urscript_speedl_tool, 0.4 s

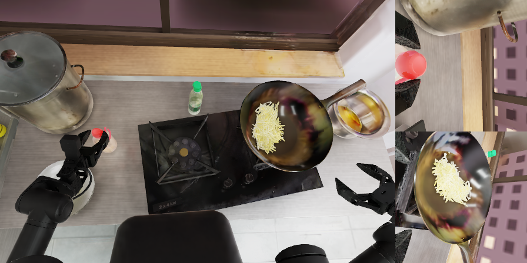R 540 731 145, -40 56 73, 87 -1 49, 95. L -329 895 307, 3 54 84, 100 0 -4, 49. Camera 1076, 7 94 34, 100 -8 0

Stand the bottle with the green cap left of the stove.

speedl(in_tool([0.000, 0.000, 0.000, 0.00, 0.00, 0.00]), a=5) # right
rq_move(0) # right
speedl(in_tool([0.001, 0.002, 0.001, 0.00, -0.01, 0.00]), a=5) # left
rq_move(38) # left
